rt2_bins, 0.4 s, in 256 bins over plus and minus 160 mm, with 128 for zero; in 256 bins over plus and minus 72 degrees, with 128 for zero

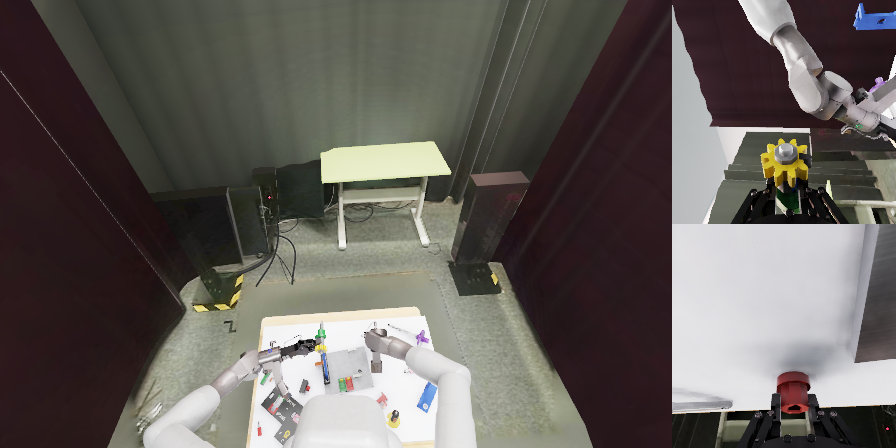R 561 -174 28, 50 -5 -87, 11 99 0, 25. L 411 62 317, 18 -98 10, 2 -10 -99, 20. Camera -55 -9 1386, 71 -2 -71, -6 -100 -3

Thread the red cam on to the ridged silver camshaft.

0 129 128 135 128 128 129 255 128 136 120 136 129 133 255
